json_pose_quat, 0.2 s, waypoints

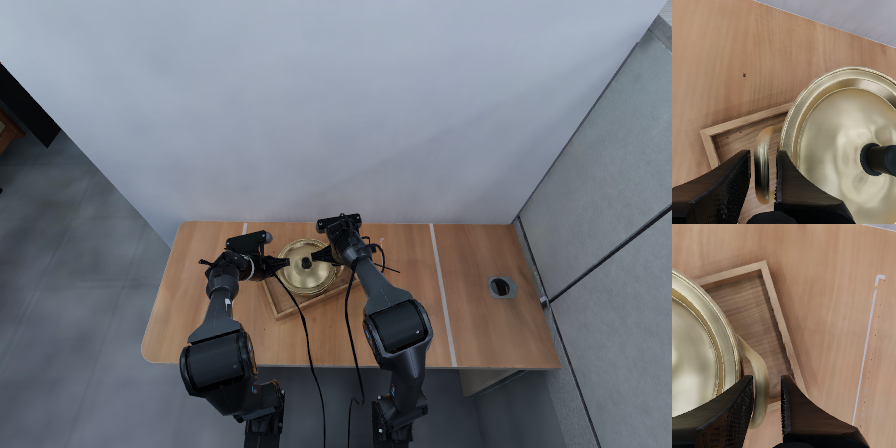R 360 -19 104, 25 -1 -97, 17 -98 5, 20. L 331 180 98, 46 -22 -86, 10 -95 30, 20. Camera -101 -31 955, 56 4 -83, 5 -100 -1
{"right": {"position": [0.360, -0.019, 0.104], "rotation": [0.014, 0.988, 0.089, 0.126], "gripper": 0.020}, "left": {"position": [0.331, 0.180, 0.098], "rotation": [0.136, 0.960, 0.085, 0.229], "gripper": 0.020}}

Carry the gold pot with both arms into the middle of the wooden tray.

{"right": {"position": [0.356, -0.017, 0.104], "rotation": [0.006, 0.990, 0.075, 0.119]}, "left": {"position": [0.333, 0.182, 0.099], "rotation": [0.134, 0.958, 0.094, 0.234]}}
